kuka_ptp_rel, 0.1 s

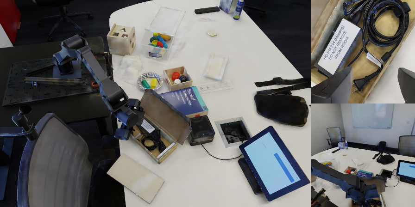R joints -60 137 100 -45 -19 -29, 286 -388 140, 36 4 -93, -47 -86 -21, 40. Camera 243 -975 1045, 14 60 -79, 97 -22 1

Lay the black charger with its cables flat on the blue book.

PTP_REL {A1 2.19, A2 -0.70, A3 -3.47, A4 3.81, A5 0.74, A6 8.56}
GRIP(49.1)
